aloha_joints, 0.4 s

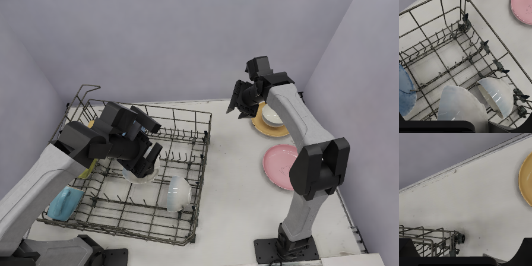R joints 10 107 103 -54 -9 32, 424 -176 192, 49 25 -83, -21 -89 -39, 48. L joints -36 76 84 -67 7 7, 215 127 234, 34 -41 -85, -71 -70 5, 61. Camera -105 -21 844, 57 -3 -82, -6 -100 0
[-0.635, 1.325, 1.470, -1.168, 0.128, 0.115, 0.82, 0.182, 1.865, 1.806, -0.950, -0.159, 0.554, 0.64]

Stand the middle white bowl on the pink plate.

[-0.785, 1.385, 1.445, -1.122, -0.126, 0.372, 0.28, 0.266, 1.875, 1.871, -1.059, -0.289, 0.540, 0.64]
